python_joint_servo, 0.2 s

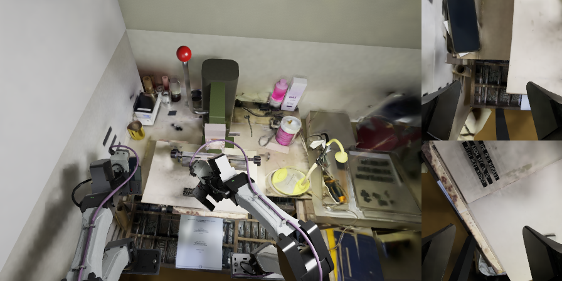R joints 33 77 48 -32 -15 -22, 230 -45 93, 26 47 -85, 86 -51 -2, 86. L joints 14 53 33 -26 10 10, 253 268 114, 70 0 -71, 0 -100 1, 87. Camera -83 -37 947, 54 0 -84, 4 -100 2
right.servo_j([0.576, 1.347, 0.836, -0.553, -0.256, -0.389])
right.gripper.move(0.086)
left.servo_j([0.239, 0.928, 0.572, -0.451, 0.171, 0.170])
left.gripper.move(0.087)

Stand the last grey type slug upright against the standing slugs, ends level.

right.servo_j([0.546, 1.159, 0.611, -0.166, -0.081, -0.016])
right.gripper.move(0.087)
